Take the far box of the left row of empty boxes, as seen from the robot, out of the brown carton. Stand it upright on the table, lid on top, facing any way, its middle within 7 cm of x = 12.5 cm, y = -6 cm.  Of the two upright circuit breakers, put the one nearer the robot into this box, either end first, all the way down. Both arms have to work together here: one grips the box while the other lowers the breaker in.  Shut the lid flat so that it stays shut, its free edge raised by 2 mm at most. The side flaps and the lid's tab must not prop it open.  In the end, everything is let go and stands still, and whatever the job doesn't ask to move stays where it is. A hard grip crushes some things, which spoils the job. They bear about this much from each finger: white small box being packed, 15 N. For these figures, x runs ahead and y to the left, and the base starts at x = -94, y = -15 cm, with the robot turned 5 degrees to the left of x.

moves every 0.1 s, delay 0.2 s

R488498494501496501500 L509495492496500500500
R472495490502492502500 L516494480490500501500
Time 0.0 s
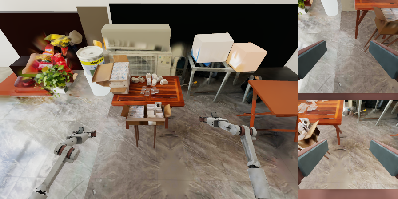C545 R595694402499566575600501500078e602655253 L399707383500568573600500499079e392657237 E500545

R459495483503487502500 L527486472486500500500
R450493478504484503500 L534481466483500500500
R447493475504483503500 L538477465483500500500
R447492475504483503500 L539477464483500500500
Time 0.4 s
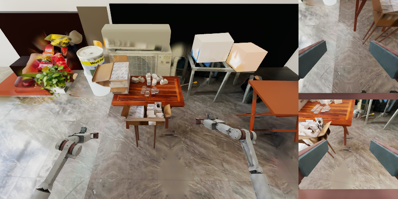C545 R580691395484562576598505517078e604655248 L409702372500581558600500500079e398657241 E500545

R447493475504483504500 L539477464482500500500
R447493476504483504500 L538477464482500500500
R448493476504484503500 L538476466483500500500
R447491475505483503500 L539476465482500500500e522491535
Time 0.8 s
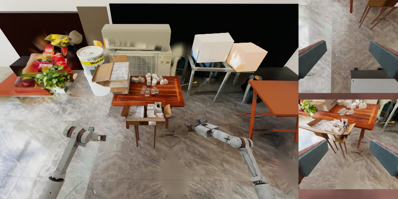C545 R558688384461556573590507542078e610655241 L425692355500594535600500499079e410656252 E500545

R447492475505483503500 L538476466483500500500e518489534
R447492476504483503500 L534477466483501501500
R446492475504483503500 L528482474487500500500
R447491476504483503500 L521487481490500500500
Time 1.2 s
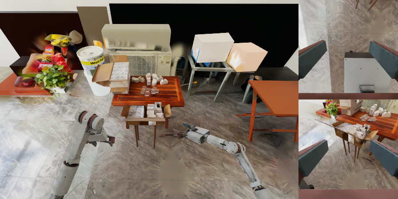C545 R538685375444550566578507562078e613655239 L439682342500599513600500500079e419653264 E500545

R448491476504483504500 L509495489494500501500e492497513
R448491476504484504500 L501500496e479501510
R446491475504483503500 L495502498
R445490475505483504500 L496502498
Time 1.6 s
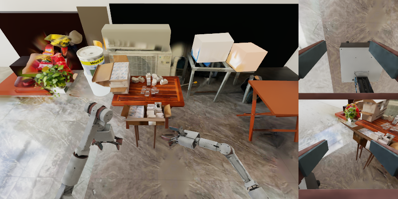C545 R515682362425543551558505581078e612655243 L447677336501600501600499499079e424649270 E500545

R447490477504484504500 L498502498e487501504
R448491476503484503500 L498502498e484501505
R458490482503487503500 L496502499
R469493487503490502500
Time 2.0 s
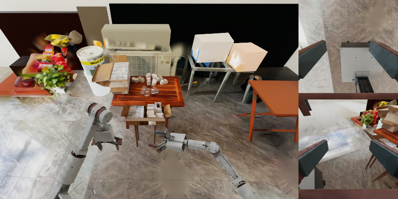C545 R494679352413537533536502593078e607655248 L447678335501600501600499499079e421650272 E500545

R482495494502495501500
R494497500 Le490500504
R497498500 Le491500503
R497498501
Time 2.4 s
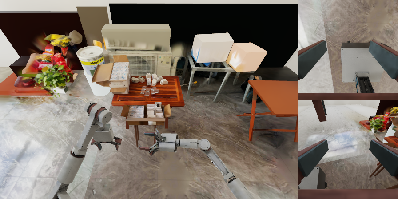C545 R486678348410535526528500596078e603656252 L447678335500600500600500499079e419650272 E500545

R497498501
R497498500
R498499500
hold
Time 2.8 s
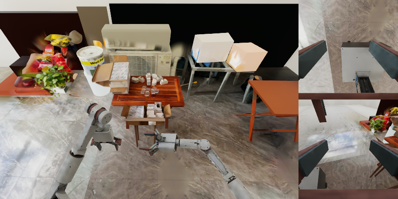C545 R486678348410535526528500596078e603656252 L447678335500600500600500499079e418650273 E500545

hold
B505498499
B509497499
B514495499
B517494499
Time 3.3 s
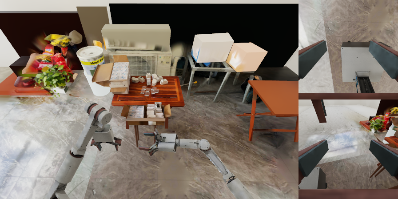C545 R486678348410535526528500596078e602656252 L447678335500600500600500499079e417650273 E500545

B519494499
B519494498
B519494498
B519494498
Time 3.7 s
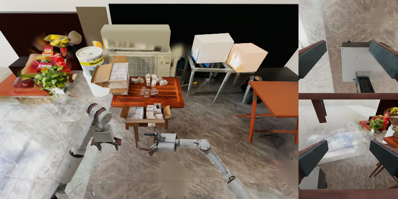C545 R489680347410535526528500596078e605658251 L450681334500600500600500499079e420652272 E500545

B519493498
B519493498
B519493498
B519494498
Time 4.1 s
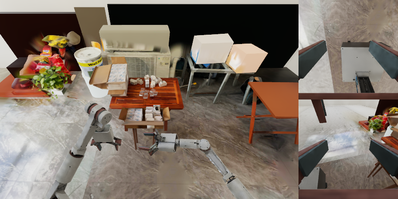C545 R481679348410535526528500596078e598657252 L443680335500600500600500499079e413651273 E500545

B519494498
B519494499
B519494498
B519494498
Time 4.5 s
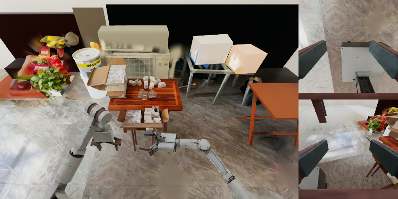C545 R489677349410535525527500596078e606655254 L451678336500600500600500500079e421649274 E500545

B519494498
B519493498
B519493498
B519493498
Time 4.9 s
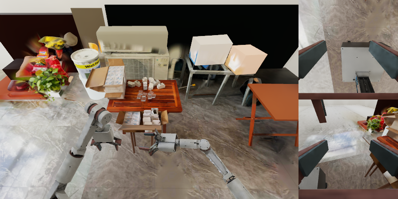C545 R487675350410535525527500596078e604653254 L448676336500600500600500500079e419647274 E500545

B519494498
B519494499
B519494498
B519494498
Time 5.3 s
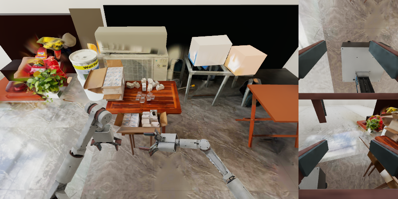C545 R488677350410535526527500596078e605655254 L450678336500600500600500500079e420649274 E500545

B519493498
B519493498
B519493498
B519494498
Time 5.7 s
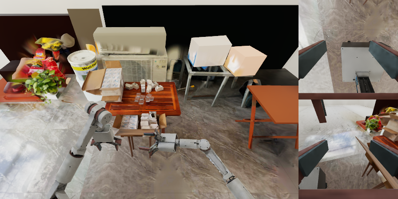C545 R487672349410535526527500596078e603650253 L448672335500600500600500500079e418644273 E500545

B519494498
B519494498
B519494499
B519494499
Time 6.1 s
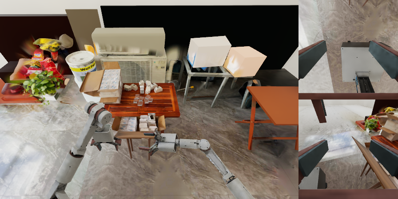C544 R489676351410535525527500596078e606654255 L450677338500600500600500500079e421648275 E500545

B519494498
B519493498
B519493498
B519493498
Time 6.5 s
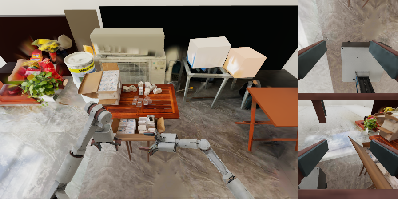C545 R488675347410535525527500596078e605653251 L449675334500600500600500500079e420647271 E500545

B519494498
B519494498
B519494498
B519494498
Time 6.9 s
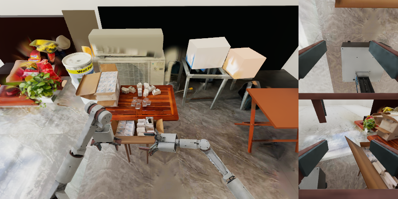C545 R487674348410535525527500596078e604653253 L448675335500600500600500500079e419647273 E500545

B519494498
B519494498
B519493498
B519493498
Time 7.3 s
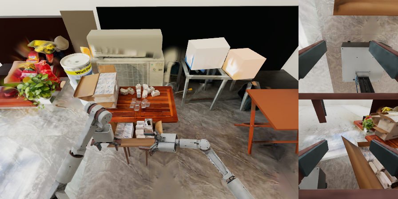C545 R483673347410535526528500596078e599651250 L444674334500600500600500499079e415645273 E500545

B519493498
B519494498
B519494498
B519494498
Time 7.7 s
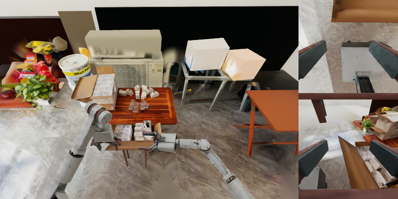C545 R491678348410535526527500596078e608656252 L452678335500600500600500500079e423650272 E500545

B519494499
B519494499
B519494498
B519493498
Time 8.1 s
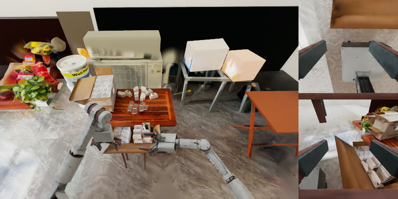C545 R486673352410535526528500596078e602651256 L447673339500600500600500499079e417645277 E500545

B519493498
B519493498
B519494498
B519494498
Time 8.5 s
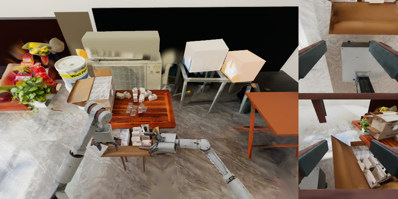C545 R489679350410535526527500596078e606657254 L450679337500600500600500500079e421651275 E500545

B519494498
B519494498
B519494498
B519494498
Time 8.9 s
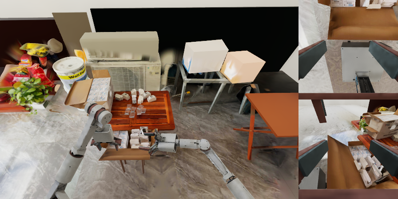C544 R487675349410535526527500596078e604653253 L449676336500600500600500500079e419647274 E500545

B519494498
B519493498
B519493499
B519493499
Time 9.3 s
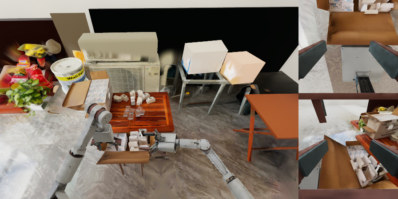C545 R489677348410535526527500596078e606655251 L450678334500600500600500500079e421650272 E500545

B519494498
B519494498
B519494498
B519494498
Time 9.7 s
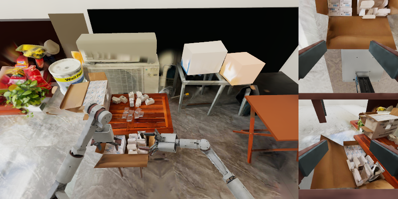C544 R487673352410535526528500596078e603651256 L448674339500600500600500499079e418645278 E500545

B519494498
B519494498
B519494498
B519493498
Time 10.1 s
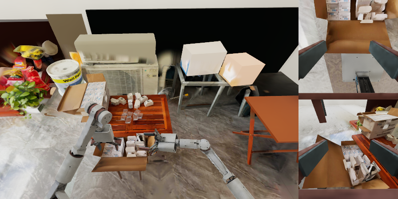C544 R489679349410535526528500596078e606657253 L451680336500600500600500499079e421651274 E500545

B519493498
B519493498
B519494498
B519494498
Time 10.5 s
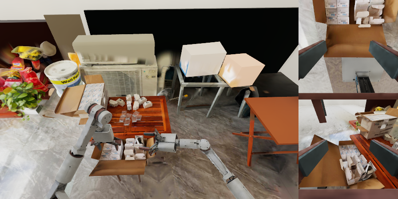C545 R490675349410535526527500596078e607653254 L451675336500600500600500500079e422647274 E500545

B519494498
B519494498
B519494498
B519494498
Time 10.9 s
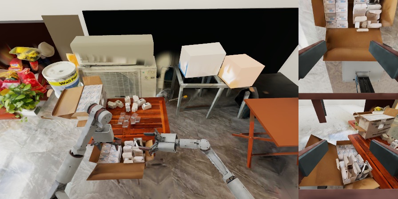C545 R488674348410535525527500596078e606652253 L450675335500600500600500500079e421646272 E500545

B519494499
B519493499
B519493498
B519493498
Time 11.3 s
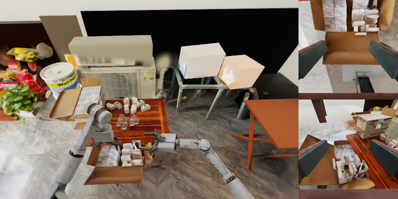C545 R485679353410535526528500596078e601657256 L446680340500600500600500499079e416652278 E500545

B519494498
B519494498
B519494498
B519494498
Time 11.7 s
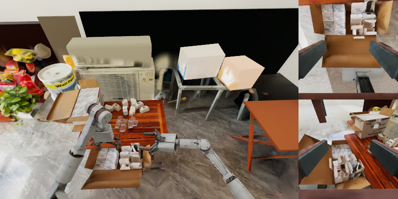C545 R490675348409535525526500596078e608654253 L452676334500600500600500501079e423648272 E500545

B519494498
B519494498
B519494498
B519493498
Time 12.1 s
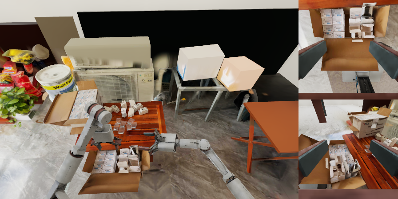C545 R487676350410535525526500596078e605654256 L448677337500600500600500501079e420648274 E500545

B519493498
B519493498
B519494498
B519494498
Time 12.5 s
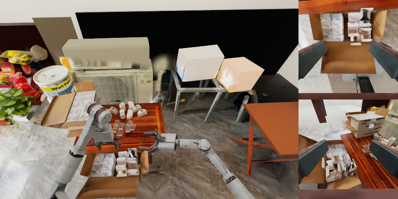C544 R487675352410535525527500596078e605654257 L449676339500600500600500500079e419648277 E500545

B519494498
B519494498
B519494499
B519494499
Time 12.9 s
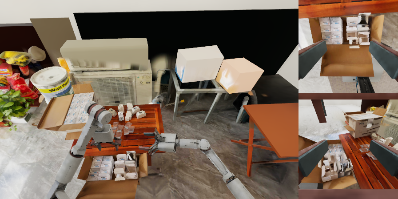C544 R488674349410535525527500596078e605652253 L449675336500600500600500500079e420646273 E500545

B519494498
B519494498
B519494498
B519493498
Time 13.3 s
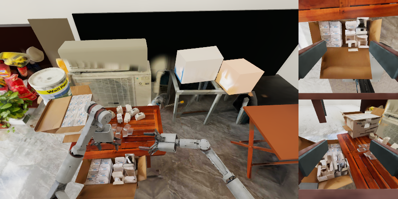C545 R487677350410535525527500596078e605655254 L449677337500600500600500500079e419649274 E500545

B519493498
B519493498
B519494498
B514495499
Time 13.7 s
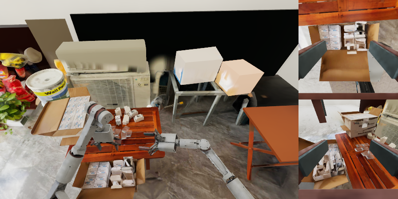C545 R488677349410535526527500596078e605655253 L449677336500600500600500500079e419649274 E500545

B509497499
B505498500
hold
hold
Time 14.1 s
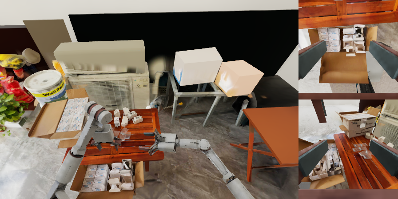C545 R486677346410535525527500596078e603656250 L447677332500600500600500500079e418650270 E500545

hold
R500507500e500507500 L500507500e500507500
R500514500e500514500 L500514500e500514500
R500517500e500518500 L500517500e500518500
R500517500e500518500 L500517500e500518500
R500518500e500518500 L500518500e500518499
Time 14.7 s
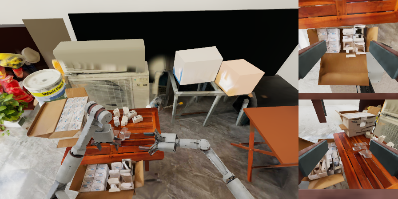C545 R486680345410535525526500596078e604658251 L447681332500600500600500501079e419652269 E500545

R500518500e500518500 L500518500e500518499
R500518500e500518500 L500518500e500518499
R500518500e500518500 L501518500e499518499
R500518500e500518500 L501518500e499518500
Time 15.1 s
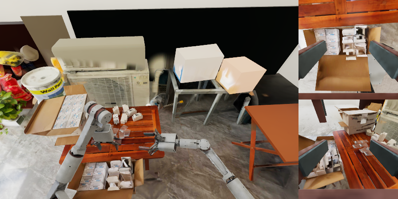C545 R490680349410535526528500596078e606659252 L451681337500600500600500499079e421653275 E500545

R500518500e500518500 L500518500e500518499
R500518500e500518500 L499518500e500518499
R500518500e500518500 L500517500e499518499
R500517500e500518500 L500518500e500518500
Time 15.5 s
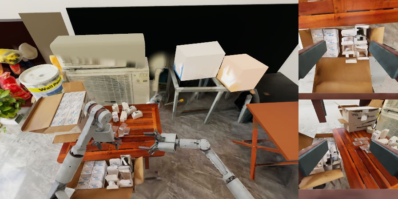C545 R489673345410535525527500596078e607651250 L451673332500600500600500500079e421645270 E500545

R500517500e500518500 L500518500e500518499
R500518500e500518500 L500518500e500518499
R500518500e500518500 L500518500e499518499
R500518500e500518500 L500518500e499518500
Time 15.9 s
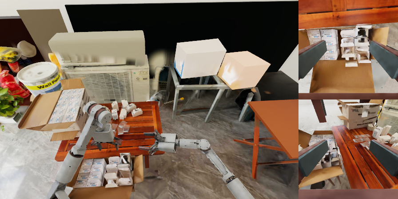C545 R491682344410535525527500596078e609660249 L453682330500600500600500500079e424654268 E500545

R500518500e500518500 L500518500e500518499
R500511500e500512500 L500511500e500512499
R500506500e500506500 L500505500e500506499
R500503500e500504500 L500503500e500504500
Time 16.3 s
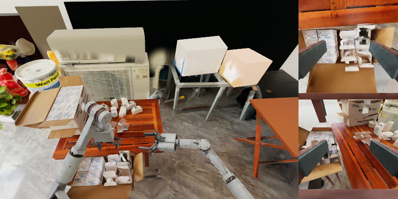C545 R494678348410535525527500596078e611655252 L455678334500600500600500500079e426649272 E500545

R500502500e500504500 L500503500e500505500
R500502500e501505501 L500503500e500505501
R500503500e500504500 L500503500e499505500
R500503500e500504500 L500503500e500504500
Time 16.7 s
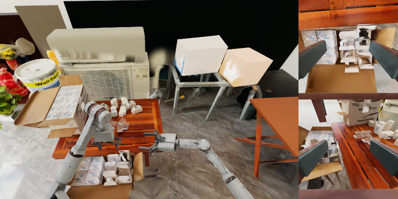C545 R494677348410535525527500596078e611655252 L456678335501600500600499500079e426649272 E500545

R500503500e500505500 L500503500e500505500
R500503500e501506500 L500503500e500505501
R500503500e501504500 L500503500e500504500
R500503500e500503500 L500502500e500504499
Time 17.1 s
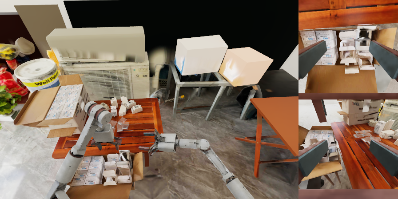C545 R485677345410535527528500596078e601655248 L447677333500600500600500499079e416649271 E500545

R500503500e500504500 L500503500e500504500
R500503500e501505500 L500503500e500505500
R500503500e501506500 L500503500e500506501
R501502500e500504500 L500502500e500504500
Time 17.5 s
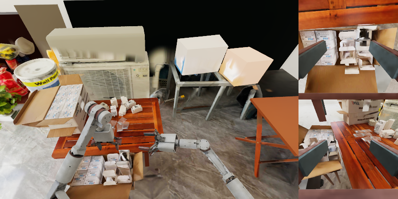C545 R485677346410535527528500596078e601655248 L447677333501600501600499499079e416649271 E500545

Re500502500 Le500502499
Re500502500 Le500502500
Re500501500 Le500502500
Re501501501 Le500502500
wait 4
L500513501498499499493
L499526502495497498493
L497535501492496497495
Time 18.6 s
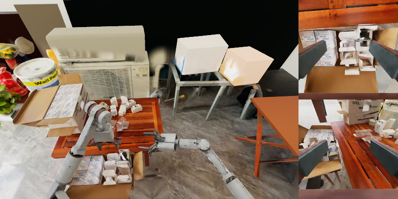C545 R485677345410535527528500596078e601655248 L447678334501600500600499499078e415649271 E500545

L497539502492496497500e486501501
L498530500495497499500e484501501
L497521499
L499518499
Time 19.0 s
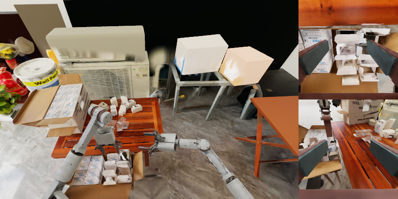C545 R485677345410535527528500596078e601655248 L446693333504599489600496505072e413650269 E500545

L500517497
L500510498
L500503499e493500502
Le494500503
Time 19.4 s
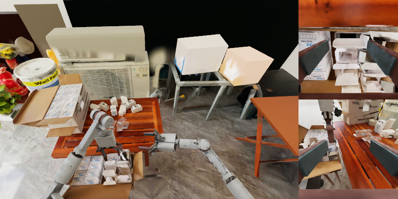C545 R485677345410535527528500596078e601655248 L446699333505599490600496505072e410650268 E500545

hold
hold
hold
L501498501499501500500
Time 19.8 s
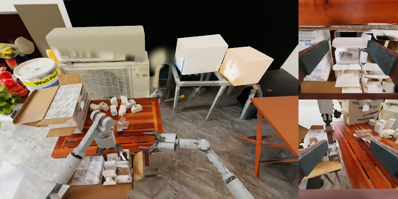C545 R485677345410535527528500596078e601655248 L446699333505599489600496505072e409650269 E500545

L502497502498501501500
L501498503499500501495
L501499501500500500495
L500500500500500500493
L500500500500500500493
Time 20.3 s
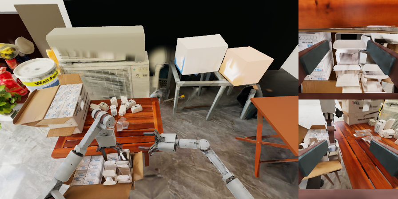C545 R485677345410535527528500596078e601655248 L446698334504599488600497504068e409650270 E500545

L500500500500500500493
L500501500500500500493
L500501500500500500493
L500500500500500500494
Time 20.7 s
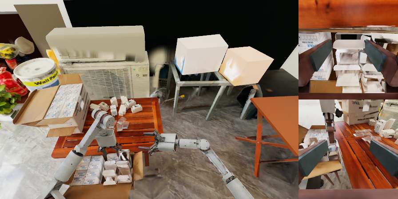C545 R485677345410535527528500596078e601655248 L446698334503599488600497504060e409649270 E500545

hold
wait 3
L499493501
L500486502
L500477504e496495514
